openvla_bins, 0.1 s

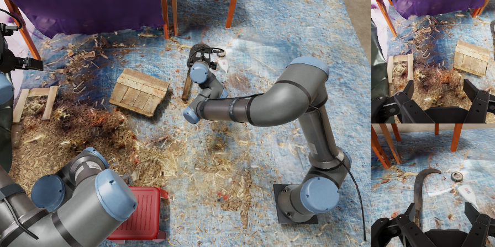R 90 -321 1275, 12 -40 91, 99 14 -7, 88. L -524 -186 819, -1 -5 100, 100 2 1, 88. Camera 1143, 2 -44 -90

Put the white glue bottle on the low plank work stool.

137 123 142 111 129 120 255 128 128 128 128 128 128 255
